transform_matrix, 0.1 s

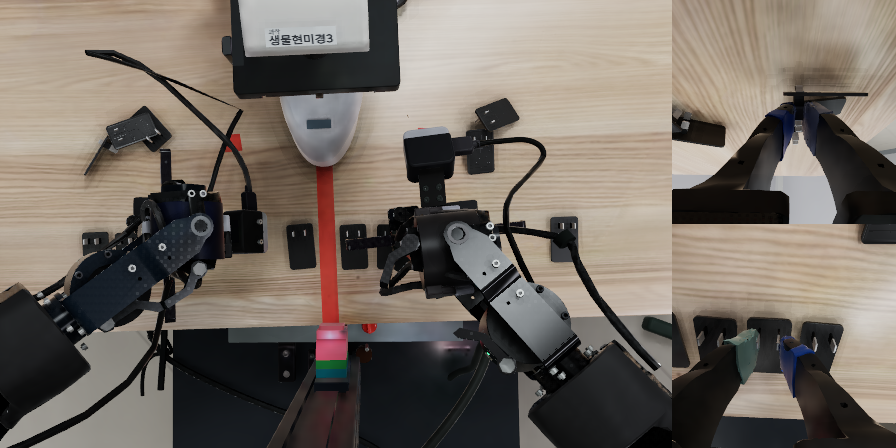R 185 -104 29, 13 -1 -99, 9 -100 2, 15. L 182 188 29, -1 41 -91, -100 -1 0, 5. Camera 154 -29 714, 6 3 -100, -2 -100 -3
right matrix: 0.988 0.087 0.128 0.185 0.089 -0.996 -0.011 -0.104 0.126 0.022 -0.992 0.029; gripper: 0.015
left matrix: 0.012 -1.000 -0.006 0.182 -0.910 -0.014 0.413 0.188 -0.414 0.001 -0.910 0.029; gripper: 0.005

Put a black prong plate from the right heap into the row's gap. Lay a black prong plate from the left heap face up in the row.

right matrix: 0.989 0.090 0.119 0.184 0.092 -0.996 -0.010 -0.103 0.118 0.020 -0.993 0.027; gripper: 0.009
left matrix: 0.018 -1.000 -0.014 0.181 -0.908 -0.022 0.419 0.191 -0.419 0.005 -0.908 0.028; gripper: 0.002
